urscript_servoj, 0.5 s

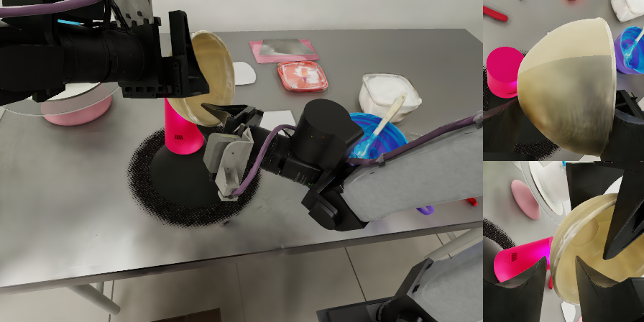R joints 34 91 24 70 -25 -60, 320 -41 180, 51 86 5, 38 -28 88, 32. L joints -39 91 73 -10 6 -21, 351 -12 224, 62 -63 -46, -51 -77 37, 74. Camera -15 -19 502, 59 -16 -79, -17 -98 8
servoj([0.5910, 1.5820, 0.4157, 1.2232, -0.4409, -1.0544]) # right
rq_move(160) # right
servoj([-0.6804, 1.5941, 1.2788, -0.1695, 0.1013, -0.3742]) # left
rq_move(37) # left

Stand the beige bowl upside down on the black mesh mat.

servoj([0.5516, 1.4283, 0.3235, 1.1436, -0.4659, -1.0405]) # right
rq_move(161) # right
servoj([-0.6804, 1.5941, 1.2788, -0.1678, 0.1061, -0.3774]) # left
rq_move(80) # left
